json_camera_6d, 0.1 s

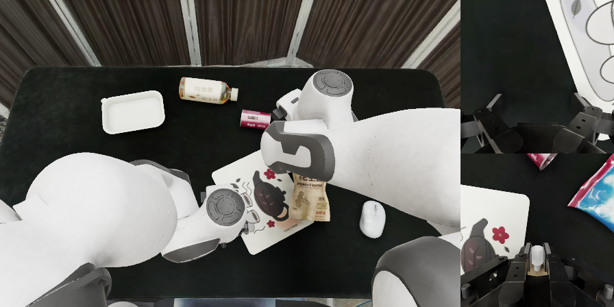R 180 -8 847, 0 36 93, 82 -54 21, 16. L -29 221 840, -6 39 92, 99 -5 9, 85. Camera 872, 1 -37 -93
{"right": {"position": [0.180, -0.008, 0.847], "rotation": [-0.577, -0.762, 0.294, 0.817, -0.537, 0.212], "gripper": 0.016}, "left": {"position": [-0.029, 0.221, 0.840], "rotation": [-0.084, -0.920, 0.382, 0.995, -0.053, 0.090], "gripper": 0.085}}

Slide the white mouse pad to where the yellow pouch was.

{"right": {"position": [0.180, -0.008, 0.847], "rotation": [-0.576, -0.762, 0.295, 0.817, -0.536, 0.211], "gripper": 0.000}, "left": {"position": [-0.021, 0.220, 0.840], "rotation": [-0.099, -0.920, 0.380, 0.993, -0.067, 0.096], "gripper": 0.085}}
